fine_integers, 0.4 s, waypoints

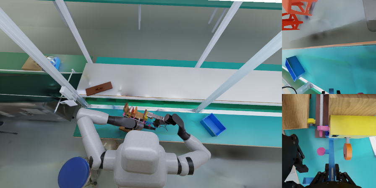R 316 -114 121, 13 38 -92, 96 -30 2, 14. L 256 -97 147, 5 -74 -67, 22 67 -71, 27. Camera 12 8 1196, 49 1 -87, 6 -100 2
31606,-11407,12132,-23057,-17077,-4991,1386,25638,-9700,14666,2812,27445,-11999,2657

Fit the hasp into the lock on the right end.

31597,-11406,12112,-23089,-17064,-4968,916,25828,-11172,13115,2796,27407,-11720,2718
